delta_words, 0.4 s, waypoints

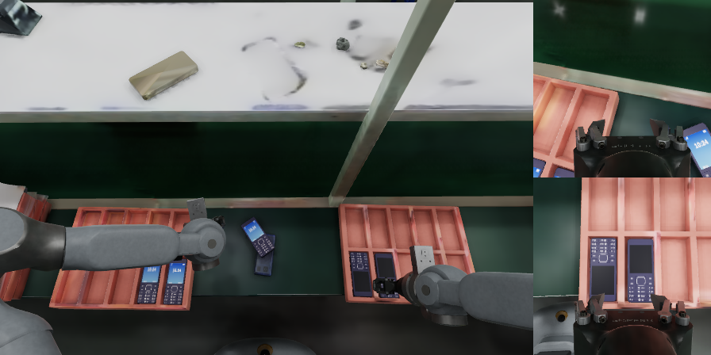R 338 915 146, 1 98 19, 100 0 -4, 71. L -182 918 331, -16 87 47, 97 5 24, 70. Camera 1024, 0 88 47, 100 -1 0

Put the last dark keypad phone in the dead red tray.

R right 0 open 1 L right 150 down 42 near 38 tipnear 8 ccw 15 tipright 15 open 1
